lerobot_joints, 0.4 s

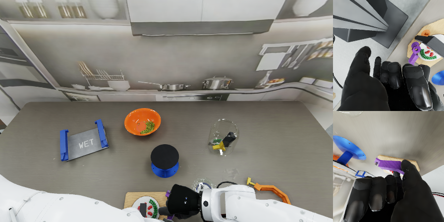R joints -54 -37 7 -99 -72 -16 -15, 303 -42 43, -20 20 -96, -50 -86 -8, 10, tips -14 -137 173, -16 -165 171, -13 -137 112, 1 -131 102, 13 -132 90. L joints 32 -61 12 -124 27 43 -48, 152 -49 97, -68 -6 -73, 67 -45 -59, 30, tips 0 131 183, -3 176 182, 2 139 117, 13 138 106, 27 128 86. Camera 118 -33 696, 71 2 -70, 2 -100 -1
{"right_j1.pos": -53.7, "right_j2.pos": -37.5, "right_j3.pos": 6.8, "right_j4.pos": -98.8, "right_j5.pos": -72.1, "right_j6.pos": -16.1, "right_j7.pos": -15.3, "right_grip.pos": 11, "right_thumb_x.pos": -13.8, "right_thumb_y.pos": -137.4, "right_thumb_z.pos": 173.2, "right_index_x.pos": -15.6, "right_index_y.pos": -164.8, "right_index_z.pos": 170.7, "right_middle_x.pos": -13.0, "right_middle_y.pos": -136.7, "right_middle_z.pos": 112.2, "right_ring_x.pos": 1.4, "right_ring_y.pos": -130.9, "right_ring_z.pos": 102.3, "right_little_x.pos": 12.8, "right_little_y.pos": -132.0, "right_little_z.pos": 90.2, "left_j1.pos": 32.2, "left_j2.pos": -61.3, "left_j3.pos": 12.3, "left_j4.pos": -123.8, "left_j5.pos": 26.9, "left_j6.pos": 42.7, "left_j7.pos": -47.8, "left_grip.pos": 32, "left_thumb_x.pos": -0.5, "left_thumb_y.pos": 131.3, "left_thumb_z.pos": 183.0, "left_index_x.pos": -3.2, "left_index_y.pos": 175.9, "left_index_z.pos": 181.7, "left_middle_x.pos": 2.1, "left_middle_y.pos": 139.2, "left_middle_z.pos": 117.1, "left_ring_x.pos": 13.1, "left_ring_y.pos": 137.9, "left_ring_z.pos": 106.5, "left_little_x.pos": 26.8, "left_little_y.pos": 128.3, "left_little_z.pos": 86.4}

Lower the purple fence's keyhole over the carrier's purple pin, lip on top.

{"right_j1.pos": -53.4, "right_j2.pos": -39.2, "right_j3.pos": 6.6, "right_j4.pos": -98.6, "right_j5.pos": -72.5, "right_j6.pos": -15.7, "right_j7.pos": -12.9, "right_grip.pos": 3, "right_thumb_x.pos": -14.4, "right_thumb_y.pos": -137.2, "right_thumb_z.pos": 173.4, "right_index_x.pos": -15.8, "right_index_y.pos": -165.1, "right_index_z.pos": 170.9, "right_middle_x.pos": -13.1, "right_middle_y.pos": -136.7, "right_middle_z.pos": 112.2, "right_ring_x.pos": 1.5, "right_ring_y.pos": -130.9, "right_ring_z.pos": 102.4, "right_little_x.pos": 12.8, "right_little_y.pos": -132.0, "right_little_z.pos": 90.2, "left_j1.pos": 32.2, "left_j2.pos": -61.3, "left_j3.pos": 12.3, "left_j4.pos": -123.9, "left_j5.pos": 26.9, "left_j6.pos": 42.7, "left_j7.pos": -47.8, "left_grip.pos": 34, "left_thumb_x.pos": -0.2, "left_thumb_y.pos": 131.4, "left_thumb_z.pos": 182.9, "left_index_x.pos": -2.9, "left_index_y.pos": 175.5, "left_index_z.pos": 181.5, "left_middle_x.pos": 2.1, "left_middle_y.pos": 139.2, "left_middle_z.pos": 117.1, "left_ring_x.pos": 13.1, "left_ring_y.pos": 137.9, "left_ring_z.pos": 106.5, "left_little_x.pos": 26.8, "left_little_y.pos": 128.3, "left_little_z.pos": 86.4}
